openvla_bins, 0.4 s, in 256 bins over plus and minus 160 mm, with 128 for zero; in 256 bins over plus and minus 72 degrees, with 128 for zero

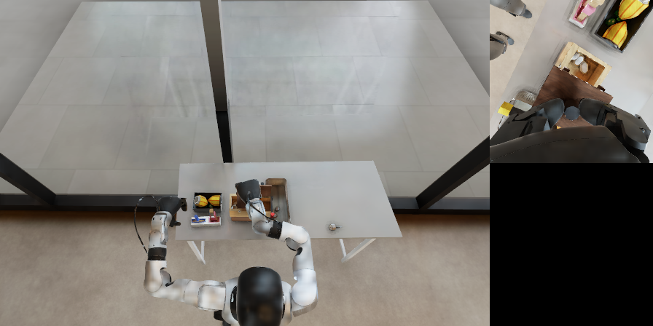R 2 136 1088, -7 43 90, -50 -79 34, 15, tips -19 88 122, -17 111 114, -53 60 56. L -252 211 1095, 18 57 80, 27 -81 52, 47, tips 4 54 129, 5 110 133, 42 40 59. Camera 1204, -1 -53 -85

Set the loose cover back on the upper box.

106 149 169 129 128 127 0 128 128 128 128 128 128 128 128 128 128 128 128 128 128 128 146 128 128 128 128 128 128 128 128 128
